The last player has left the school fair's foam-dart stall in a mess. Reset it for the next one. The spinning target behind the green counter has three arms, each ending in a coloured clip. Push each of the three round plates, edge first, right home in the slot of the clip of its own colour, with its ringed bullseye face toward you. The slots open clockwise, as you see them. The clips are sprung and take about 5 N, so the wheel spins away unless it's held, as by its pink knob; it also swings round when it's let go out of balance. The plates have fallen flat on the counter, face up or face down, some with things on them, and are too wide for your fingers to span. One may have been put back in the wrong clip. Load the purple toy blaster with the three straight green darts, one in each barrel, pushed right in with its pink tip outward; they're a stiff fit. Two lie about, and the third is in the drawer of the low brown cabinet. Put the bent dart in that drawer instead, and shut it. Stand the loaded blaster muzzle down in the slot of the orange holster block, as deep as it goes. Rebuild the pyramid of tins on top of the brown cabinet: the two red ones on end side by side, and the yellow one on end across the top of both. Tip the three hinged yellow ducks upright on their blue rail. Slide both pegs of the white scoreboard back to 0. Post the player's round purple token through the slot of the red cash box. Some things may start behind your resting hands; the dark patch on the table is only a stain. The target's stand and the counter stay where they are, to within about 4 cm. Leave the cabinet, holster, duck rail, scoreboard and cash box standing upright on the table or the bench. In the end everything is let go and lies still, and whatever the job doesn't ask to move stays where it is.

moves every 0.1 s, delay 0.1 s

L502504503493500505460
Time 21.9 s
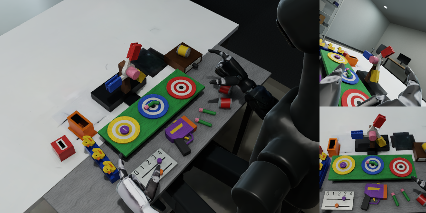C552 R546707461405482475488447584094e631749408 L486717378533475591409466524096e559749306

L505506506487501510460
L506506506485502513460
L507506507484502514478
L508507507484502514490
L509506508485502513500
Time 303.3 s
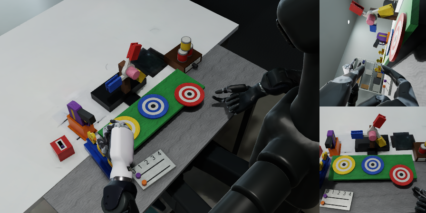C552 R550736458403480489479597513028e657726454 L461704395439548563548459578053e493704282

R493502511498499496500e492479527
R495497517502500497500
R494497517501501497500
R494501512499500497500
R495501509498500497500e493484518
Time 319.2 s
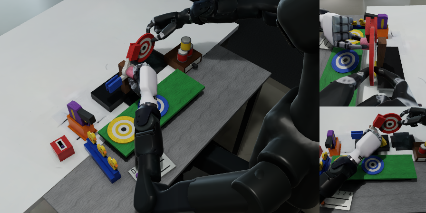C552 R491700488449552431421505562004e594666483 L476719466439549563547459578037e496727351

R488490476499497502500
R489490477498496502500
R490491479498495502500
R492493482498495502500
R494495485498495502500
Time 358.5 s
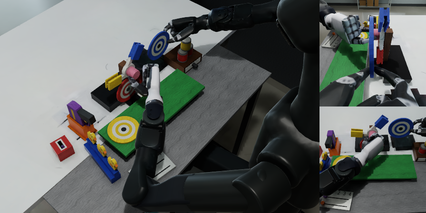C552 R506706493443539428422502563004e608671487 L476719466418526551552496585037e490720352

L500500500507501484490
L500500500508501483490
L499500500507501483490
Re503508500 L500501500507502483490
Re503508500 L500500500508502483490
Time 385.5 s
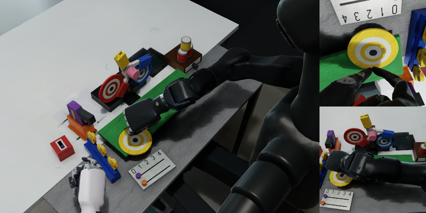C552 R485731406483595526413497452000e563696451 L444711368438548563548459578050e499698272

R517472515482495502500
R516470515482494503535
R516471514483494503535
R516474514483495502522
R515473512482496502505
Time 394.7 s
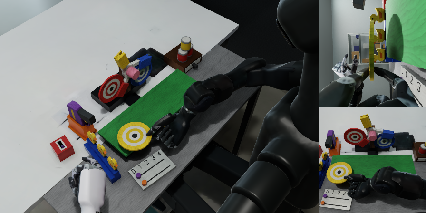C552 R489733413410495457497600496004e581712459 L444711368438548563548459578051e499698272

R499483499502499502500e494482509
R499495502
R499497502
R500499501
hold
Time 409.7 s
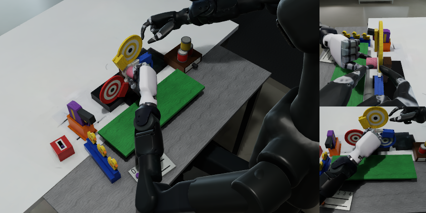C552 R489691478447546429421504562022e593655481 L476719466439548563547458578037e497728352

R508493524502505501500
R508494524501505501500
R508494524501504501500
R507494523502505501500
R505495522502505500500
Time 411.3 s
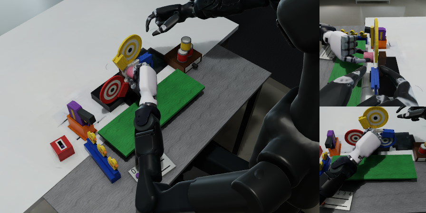C552 R492688485444546431423503564022e597653483 L476719466439548563547458578037e497728352

R528497510500501501500 L500500500500500500526
R535495515 L500500500500500500516
R538501516501502502500 L500500499500500500505
R540507513501502502500
R542513510500502502500
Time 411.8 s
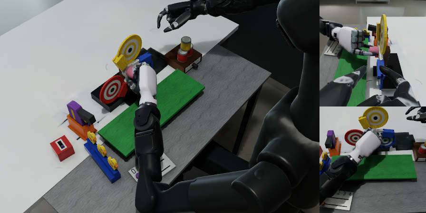C552 R502687488443546432423501564022e606651485 L476719466439548563547458578049e497728352

R531512508e531510506
R531512508499502501500e531512505
R536517508
R542520508499503500500
R531515509499503500500
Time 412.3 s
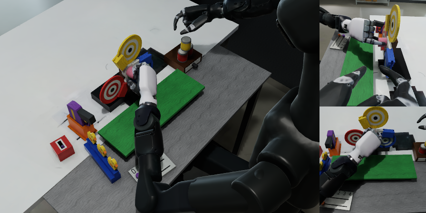C552 R518691490441544433424498565022e621655488 L476719466439548563547458578049e497728352

R531512508499502501500e530512501 L503500498
R534513506e534514500 L506500495
R542520507499502500500 L508500492
R534522507499503498500 L506502494
R533517506 L504503494
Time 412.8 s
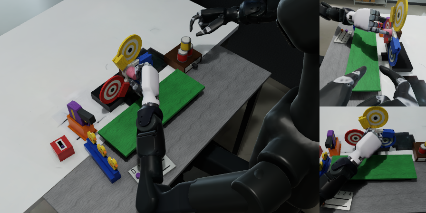C552 R532696493438543434426496567022e635659488 L478718465439548563547458577049e498729351

R535513505500502501500e532513495 L505502493
R540514506e537515493 L507502491
R534521507498503498500 L505502493
R537528505497502497500 L502502486
R537519503499501500500 L501502479
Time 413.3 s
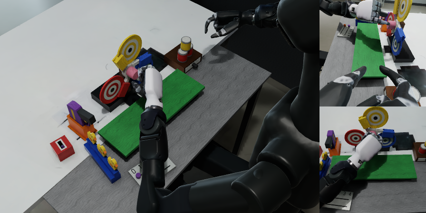C552 R546700495436542436428493569022e647662486 L481718462439548563547458577049e498730348

R540518504 L501502473
R530515505499502499500e525513491 L500503481
R530515504499502500500e526515490 L493501477
R539525503498502499500 L487499470
R549537502497502495500 L482498462
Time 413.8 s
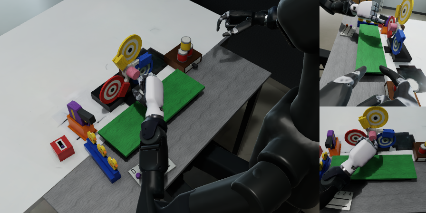C552 R555698497432539437428485568022e656665483 L481718453439548563548458577049e498731340

R533521504498502498500 L487500473
R520515502498502498500 L488501473
R512517498498501496500 L487499469
R505510496e507511496 L483498462
R501503497e507512496 L487500473
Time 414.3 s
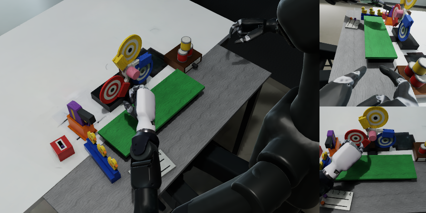C552 R568708498432540438430491571022e664668480 L475717439439548563547458577050e495729326

R505511496497499498500 L488500473
R507520493496499496500 L488498469
R500504498 L483497462
R498496501e505512496 L486499473
Re506513496 L487500473
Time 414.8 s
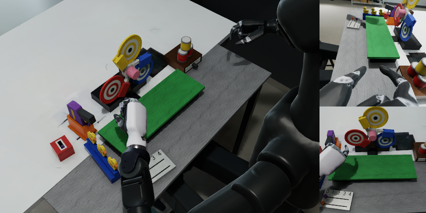C552 R568707498433540438429490570022e665671478 L468716424438548562547459578050e493725311

R504511497498500498500 L488498469
R504513496498500497500 L483498462
R499495501 L487499473
R497490503e504511496 L487500473
R499497501e505513495 L486499469
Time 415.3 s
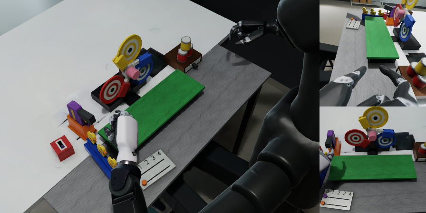C552 R568709497433539437429491570022e666674478 L462715412438548562547459578050e493720299

R503507498 L482499462
R504511497498500497500 L486501473
R499496501 L487501473
R497491503e503511497 L486498469
R499496501e503512496 L481498462
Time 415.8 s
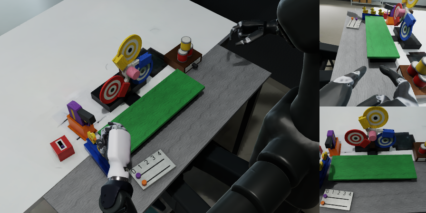C552 R568708497433540438429491570022e668677476 L457713398440548564548458577050e495713288

R502505499 L485500472
R502509498 L486501472
R499496502 L486499468
R498492503 L483499464
R500497501e502511496 L486500473
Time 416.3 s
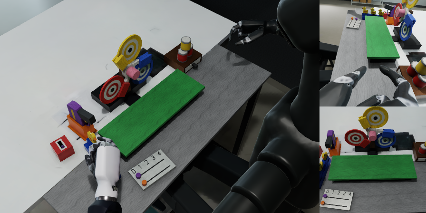C552 R569709497433540437429492570022e668680476 L452712386440548564548458577050e497707280

Re502513496 L489501478
R501505498 L491500480
R502508497 L491499480
R499496501 L492499483
R499493503 L493499486
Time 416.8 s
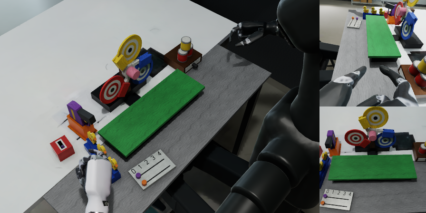C552 R569710497433540437429493570022e669683475 L447712375439548563548459578050e499701275

R500497501 L494499489
Re501509497 L495499490
Re501511497 L496499491
R500505498 L496499491
R501507498 L496499491
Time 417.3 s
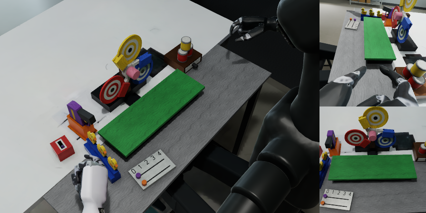C552 R568707498433540438430490570022e669684474 L445712371439548563548459578050e499699273

R499497501 L497500493
R499495502 L498500496
R500498502
hold
hold
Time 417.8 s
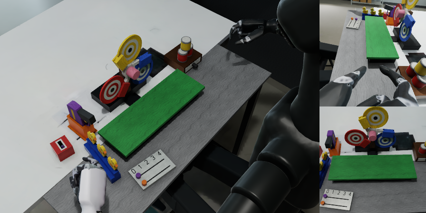C552 R568708497433540437429491570022e669685474 L444712369439548563547459578050e499699273

hold
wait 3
R487496498499499501507 L506501514501501498500
R474491496497499501507 L512502528502502496500
R464484494497498503505 L516501537503503495500
R460480492498497504500 L518501540503503495500
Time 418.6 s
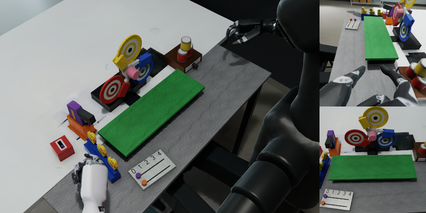C552 R565709497433540437430494571025e667687475 L445712372440549563547458578050e499700274

R458479492498497505500 L518501540503503495500
R458478492497498505500 L519500540503504495500
R458478493497498505500 L519501540503504496500
R459479492497497504500 L518500541504503496500
R459479493497498504500 L518500541504503495500
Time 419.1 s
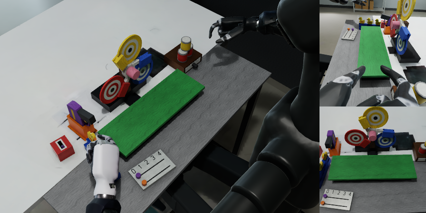C552 R548703494435535433427496568025e654691480 L453714390447552567545450574050e496709284

R459478493497498504500 L519500541503503495500
R459478492497498504500 L519500540503503496500
R459479492497498504500 L519500540503504496500
R459479492497498504500e464491509 L519500540503504495500
R459480491497498504500e463488509 L518500541503503495500
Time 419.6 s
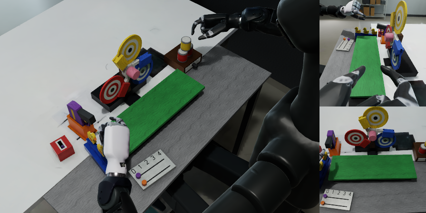C552 R531698492436529429426499567025e639693483 L460715407454553571542443570050e494718296

R460474494498498505500 L518500540503503496500
R459469495498498506500 L519501540503503496500
R459476492497498504500 L518501540503503496500
R459479490497497503500e461487503 L518501541503503495500
R459481488497497503500e461485502 L518501541503502495500
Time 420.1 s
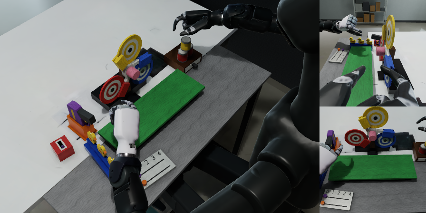C552 R515692490436524427425501566025e623690485 L468716424461553575540436566050e494726311

R459474492498498505500 L518500540503502495500
R459470492498498506500 L518500540503503495500
R466478491498498504500 L517500540503503496500
R473483489498498503500 L518500540503502496500
R479487491498498502500e479486498 L518500537503502496500
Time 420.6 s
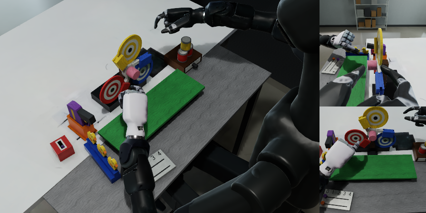C552 R499686488437519425424501565025e608686484 L475718442468553578536430562050e497731327

R486490494e486486500 L513499527502502497500
R484485498 L510499522
R482482498499500503500 L509499520501501498500
R481486496498499503500 L509499519
R487491493498498502500 L508498514
